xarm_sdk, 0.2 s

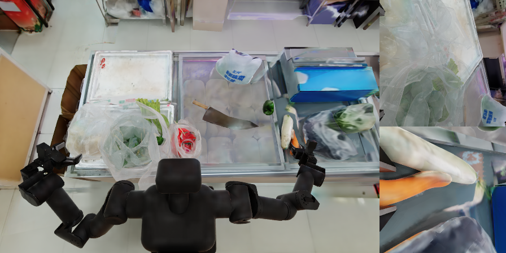R 346 -747 30, 73 -9 -68, -12 -99 0, 46. L 256 537 310, 70 -41 -59, -51 -86 -1, 107. Camera 27 -30 1267, 34 -1 -94, 0 -100 1
right.set_servo_cartesian([346.2, -747.1, 29.9, -179.8, -47.1, -7.1])
right.set_gripper_position(366)
left.set_servo_cartesian([256.0, 536.7, 309.8, -179.4, -54.0, -31.1])
left.set_gripper_position(850)

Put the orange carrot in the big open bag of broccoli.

right.set_servo_cartesian([338.3, -745.0, 53.6, -179.9, -47.0, -7.4])
right.set_gripper_position(9)
